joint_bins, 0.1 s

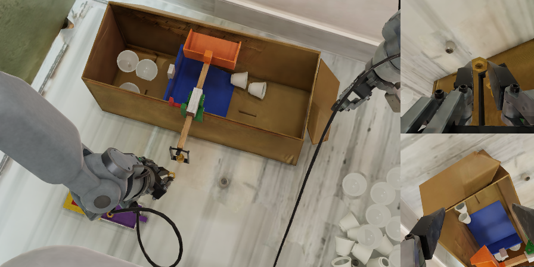R joints 51 69 -127 77 -91 25 38, 538 -185 330, -2 19 -98, -91 41 10, 75. L joints -24 -53 122 -119 75 9 38, 306 120 175, 33 -26 -91, 55 83 -4, 17. Camera 110 -14 1211, 29 9 -95, 30 -95 0

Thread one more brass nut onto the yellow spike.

128 128 128 128 128 128 128 190 137 125 119 124 123 144 151 6
